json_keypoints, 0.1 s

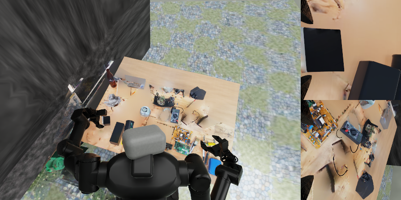R 268 -443 175, 75 30 -58, 37 -93 0, 92. L 456 362 43, 6 -30 -95, -100 -3 -5, 92. Camera -46 -32 1394, 46 0 -89, -1 -100 0
{"right": {"points": [178.1, -479.0, 245.7, 247.5, -390.6, 175.5, 289.4, -494.9, 175.5]}, "left": {"points": [448.6, 398.6, 157.1, 399.8, 360.6, 39.9, 512.0, 364.3, 46.0]}}

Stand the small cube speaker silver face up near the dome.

{"left": {"points": [449.1, 395.1, 145.1, 405.8, 356.6, 28.7, 505.6, 359.8, 33.5]}}
